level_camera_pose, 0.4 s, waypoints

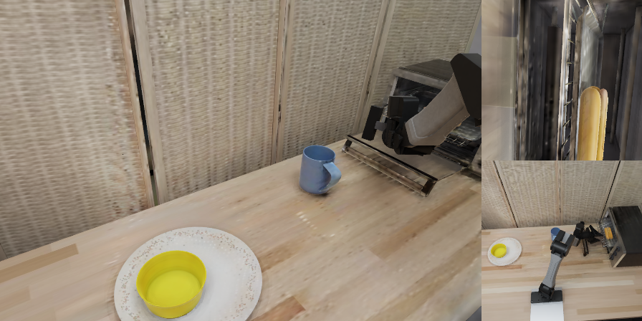R 525 386 793, 66 22 72, 14 -98 17, 56. Camera 497, 1 52 86, 100 -2 0
R631597448566522572514402517056

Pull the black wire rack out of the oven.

R631598449566522571514402517016
